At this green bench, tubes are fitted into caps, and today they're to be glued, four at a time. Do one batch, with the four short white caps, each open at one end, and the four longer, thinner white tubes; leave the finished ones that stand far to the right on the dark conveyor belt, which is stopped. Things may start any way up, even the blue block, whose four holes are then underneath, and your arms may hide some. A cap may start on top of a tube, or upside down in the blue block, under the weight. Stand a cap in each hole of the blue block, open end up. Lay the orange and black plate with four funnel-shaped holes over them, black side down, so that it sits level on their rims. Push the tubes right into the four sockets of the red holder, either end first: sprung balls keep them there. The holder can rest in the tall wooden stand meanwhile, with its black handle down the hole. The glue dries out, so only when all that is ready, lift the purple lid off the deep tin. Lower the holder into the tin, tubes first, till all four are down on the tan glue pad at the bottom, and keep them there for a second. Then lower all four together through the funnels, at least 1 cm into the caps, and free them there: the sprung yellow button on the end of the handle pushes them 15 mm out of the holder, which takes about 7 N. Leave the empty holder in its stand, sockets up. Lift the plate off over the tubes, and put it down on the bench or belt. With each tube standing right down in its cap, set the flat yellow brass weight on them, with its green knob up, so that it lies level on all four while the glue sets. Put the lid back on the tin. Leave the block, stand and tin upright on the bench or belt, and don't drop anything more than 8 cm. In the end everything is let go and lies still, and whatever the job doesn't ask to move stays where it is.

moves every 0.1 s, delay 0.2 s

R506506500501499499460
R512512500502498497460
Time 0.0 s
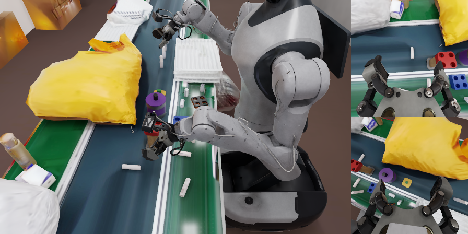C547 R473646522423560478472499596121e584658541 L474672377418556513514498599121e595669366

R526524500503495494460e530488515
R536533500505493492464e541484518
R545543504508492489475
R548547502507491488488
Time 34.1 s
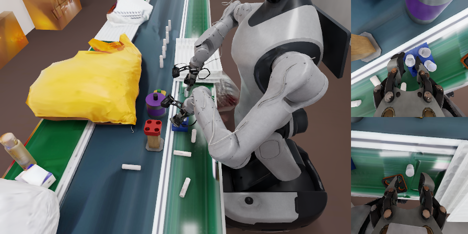C547 R519713511475597501500499600053e586626564 L503717445458586529553497585025e544649351

L501502500e506506501
L501501500e506505501
L502501501
L501501501
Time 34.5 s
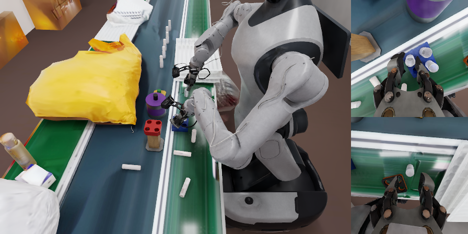C547 R519713511475597501500499600053e586626564 L503718445458586528553498585025e545650351

L501501501
L501501501
L501501501
L501501501
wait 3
R499504501 L501500501500500500518
R498507501 L501500501500500500518
R497513502 L502496499500500500515
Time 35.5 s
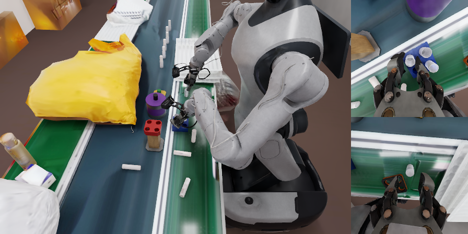C547 R519713511475597501500499600053e586627564 L503719445458586528553498585025e546651351

R497518502 L503493497
R496519502 L505486495e507502493
R496518501 L506481493e508502491
R496513500 L507484495
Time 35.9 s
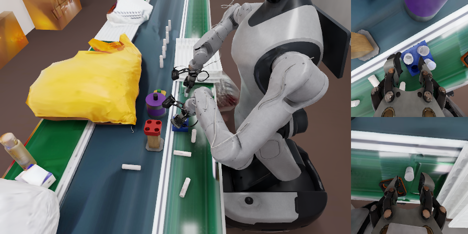C547 R518719512475597501500499600053e586630563 L504717445459586529553498585041e547651351

R498509500 L505489495
R498504500500500501460 L502495496
R499502500500500500460e504504498 L499498498e504502499
R500501501500500500460e503504498 L498499498e504503500
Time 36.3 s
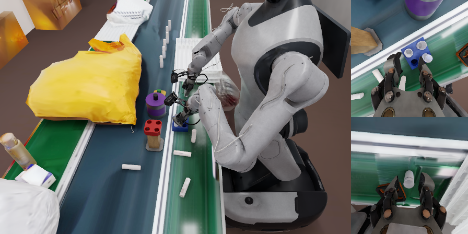C547 R516723512475597501500499600047e586634561 L507711443459587529553497585041e548651348

R500501501500500500476
R501501501500500500476
R501501501500500500476
hold
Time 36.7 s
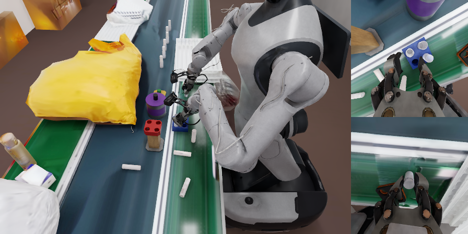C547 R516723512475597501500499600025e587634561 L507711443458586528553498585041e549652348

hold
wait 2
R500496500 L498492498503501500500
R500492499499501499490 L496485496506503501500
R496481489493502498490 L491470489513506502500
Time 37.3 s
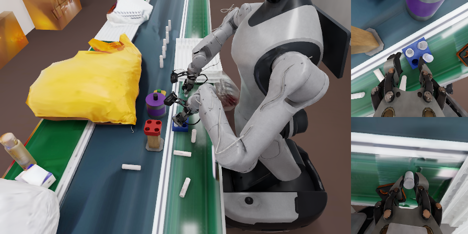C547 R516723512475597501500499600025e587634561 L507710443459586529554497584041e550651347

R491471482487502497490 L489458485517509502500
R484464472479503496490 L483447479520510503500
R481461466474505494490 L483442479523511504500e529481460
R478460462472507493490 L481441476523511504500e528481466
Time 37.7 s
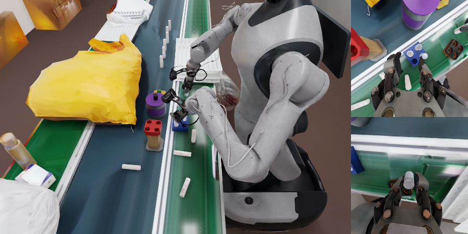C547 R515716505480597486502515599025e587633562 L504697440462577551564482575041e555647335

R477460460471507494490e498525487 L481443476523510503500
R477460459470506494490e496531482 L479442476523510503500
R478460458469506493490 L480443475522511503500
R478461457469506493490 L480447477520509503500
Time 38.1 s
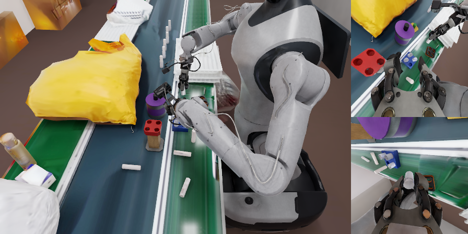C547 R509700489488585449514552584025e586638559 L499672432473552581578462550041e564639322

R478459457469507493490 L480450480519508503500
R479459456469506492490 L485464486514506502500e495502504
R480460457469506492490 L488477490508503502500e495504505
R480459457469506492490 L495488497505502501500
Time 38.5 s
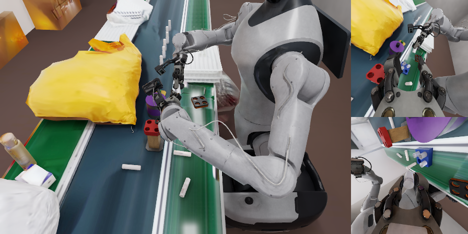C547 R501685472490556418527581552025e583650549 L493652424485525596585454525041e564635319

R481459457469506492490 L497497498
R480459456468506492490 L498498500
R481459456468506492490 L499498500
R482461459470505492490 L499498500
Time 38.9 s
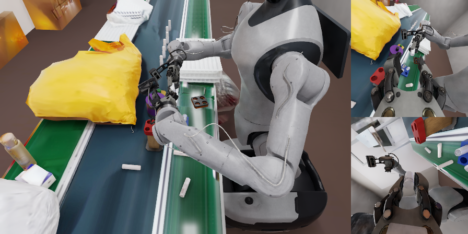C547 R494670455487517402540591511025e580662535 L491648422487520597586454521041e563636320

R484463462472504493490
R488473471480503495490e499513455
R492481480487502497490e500508466
R495489492493502499490
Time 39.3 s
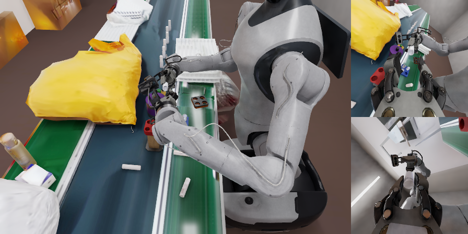C547 R487656439480480404549583473025e578671516 L491648422487520597586454520041e563636320

R498496498
hold
hold
hold
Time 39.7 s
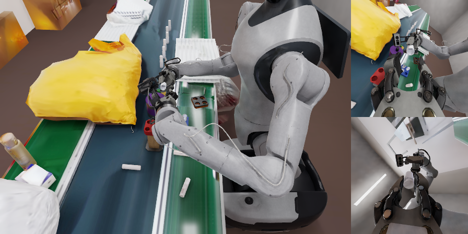C547 R486652436478472407550579465025e578672509 L490647422487519597586454520041e563636320

L500501505
L499501509
L498503516
L498504521
L498504523
L498504522
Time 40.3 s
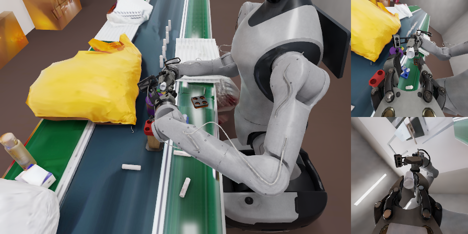C547 R486652436478472407549579465025e578672509 L490648427487519597586453521041e561638322

L499503516
L500503510
L499502504500500499460
L500501502500500499460
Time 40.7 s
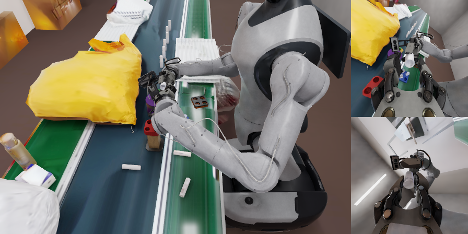C547 R486652436478472407549579465025e578672509 L489649434487519597586453520041e558641326

L500501500500500500472
L500501500500500500476
L501501501500500500476
L501501501500500500476
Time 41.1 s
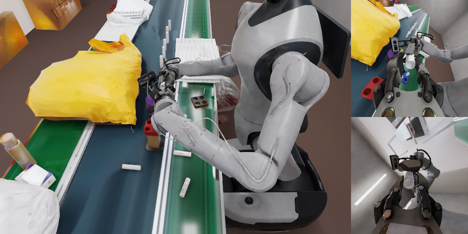C547 R486652436478472407550579464025e578672509 L489649435487519597586453520025e558641327

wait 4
R500500499500500500517
R500500499500500500517
R500500500500500500514
hold
hold
hold
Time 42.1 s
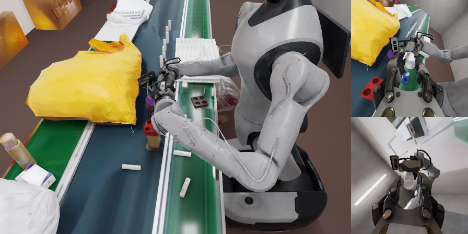C547 R486652436478472407549579464040e578672509 L489649435487519597586453520025e558641327

hold
R502502505
R503503510
R506509520502499500500
R509513528504499501500
R515521532511497504540 L503508501497502501490
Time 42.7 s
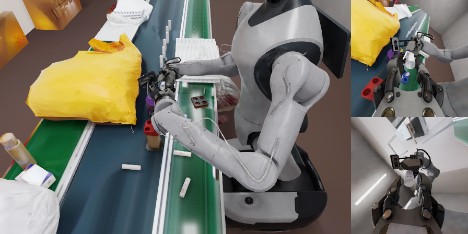C547 R487653438478472406550579465040e579672511 L489649435487519597586453520025e558641327

R520527531517495506540 L506515502494504503490
R523533530524493508540 L513530504489507506490
R526537528528491510540 L517541505486510508490
R528537528530490510534 L523552507483512509490
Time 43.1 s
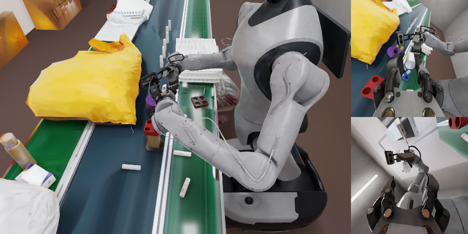C547 R493662450485488402546587482078e581669523 L491655435491525596588457520025e557642328

R529537527529490510519 L523556508481512510490
R529537527529490510506 L525558509480513510490
R529538527529490510500e504465541 L526557509480514510490
R530537527529489510500e504463539 L526557509480514510490
